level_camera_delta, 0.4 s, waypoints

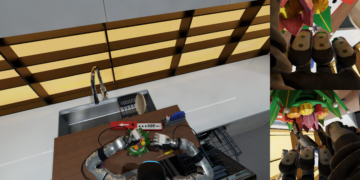R 96 851 256, -62 74 -27, 78 55 -28, 7, tips 15 -96 139, 11 -113 137, 12 -90 92, 28 -90 92, 44 -95 87. L -1 884 314, -9 98 15, 85 0 53, 56, tips -12 79 139, -13 151 136, 0 97 84, 14 99 85, 28 102 82. Camera 1038, -1 78 63, 100 1 0

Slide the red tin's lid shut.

R526524504492515492507t500501501i500498501m500500500 L499483501500500500506t500499500i499502500
